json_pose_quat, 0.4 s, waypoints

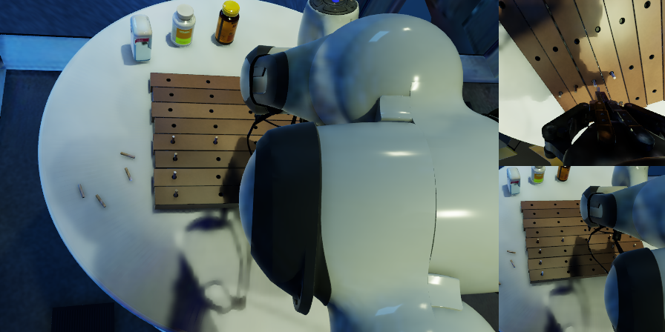R 597 -125 96, -6 -21 -98, 93 -35 2, 4. Camera 105 192 850, 48 -22 -85, -6 -98 21
{"arm": {"position": [0.597, -0.125, 0.096], "rotation": [0.070, 0.819, 0.564, -0.085], "gripper": 0.004}}

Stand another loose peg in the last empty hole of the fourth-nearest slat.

{"arm": {"position": [0.627, -0.050, 0.089], "rotation": [0.191, 0.770, 0.546, -0.270], "gripper": 0.000}}
